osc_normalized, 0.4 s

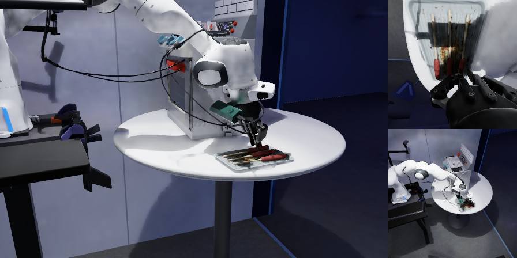R 715 -336 33, 32 5 -95, 2 100 6, 24. Camera 134 -1094 367, 41 86 -29, 90 -43 0

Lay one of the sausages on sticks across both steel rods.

[0.001, 0.000, -0.010, -0.002, 0.004, -0.002, 0.44]
